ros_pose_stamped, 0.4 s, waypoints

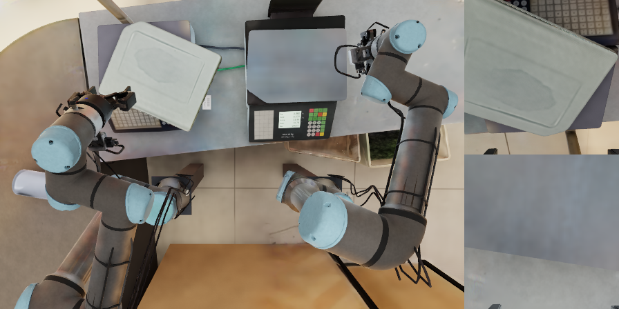R 504 -379 201, 5 -5 -100, 98 20 4, 87. L 376 366 436, 47 1 -88, 0 100 1, 88. Camera 274 35 1255, -8 2 -100, 0 -100 -2
right_pose: {position: {x: 0.5036, y: -0.3787, z: 0.2010}, orientation: {x: 0.633, y: 0.773, z: -0.005, w: 0.036}}
right_gripper: {position: 0.0871}
left_pose: {position: {x: 0.3756, y: 0.3660, z: 0.4358}, orientation: {x: 0.001, y: 0.970, z: 0.006, w: 0.245}}
left_gripper: {position: 0.0876}

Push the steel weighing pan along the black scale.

right_pose: {position: {x: 0.5154, y: -0.3698, z: 0.1659}, orientation: {x: 0.693, y: 0.720, z: -0.033, w: 0.030}}
